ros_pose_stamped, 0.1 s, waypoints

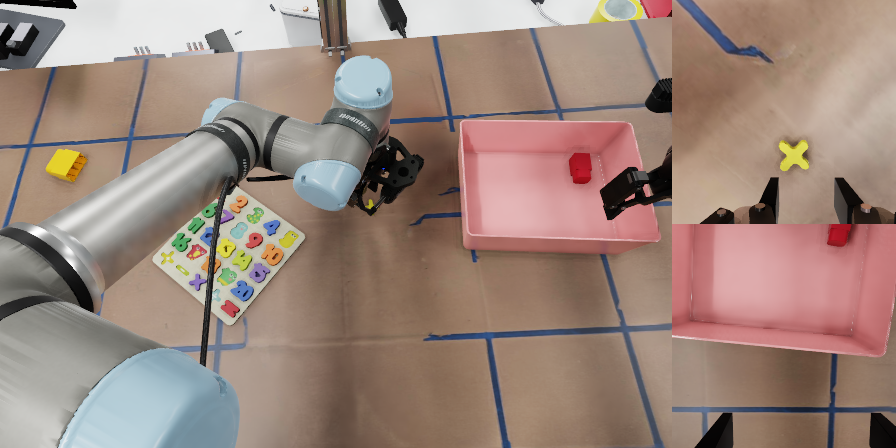R 427 -410 251, 0 0 -100, 0 -100 0, 87. L 581 -45 57, 0 0 -100, -73 69 0, 40. Camera 186 -21 808, 41 4 -91, -4 -100 -6
right_pose: {position: {x: 0.4266, y: -0.4103, z: 0.2513}, orientation: {x: 1.000, y: 0.000, z: -0.002, w: 0.001}}
right_gripper: {position: 0.0875}
left_pose: {position: {x: 0.5809, y: -0.0445, z: 0.0574}, orientation: {x: -0.396, y: 0.918, z: -0.002, w: 0.001}}
left_gripper: {position: 0.0398}

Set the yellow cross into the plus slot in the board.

right_pose: {position: {x: 0.4268, y: -0.4102, z: 0.2512}, orientation: {x: 1.000, y: 0.001, z: -0.001, w: -0.001}}
right_gripper: {position: 0.0876}
left_pose: {position: {x: 0.5782, y: -0.0576, z: 0.0488}, orientation: {x: -0.424, y: 0.906, z: -0.001, w: 0.001}}
left_gripper: {position: 0.0403}
